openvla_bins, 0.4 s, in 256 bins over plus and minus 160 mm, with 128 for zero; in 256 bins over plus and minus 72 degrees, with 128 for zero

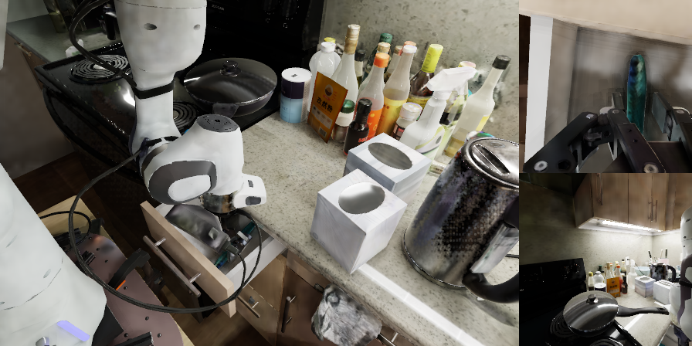R -81 185 732, -3 79 61, -82 -36 43, 35. Camera 534, 0 -73 -68

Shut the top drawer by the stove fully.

125 99 98 126 128 131 53
